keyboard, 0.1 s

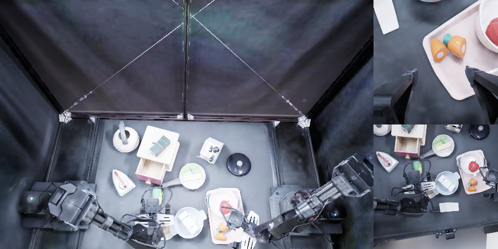R 199 1163 106, -49 87 2, 38 20 90, 67. L -99 1187 229, 4 63 78, -100 8 -1, 65. Camera 1242, 2 89 45, 100 -2 0

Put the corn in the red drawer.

L> f5 w4
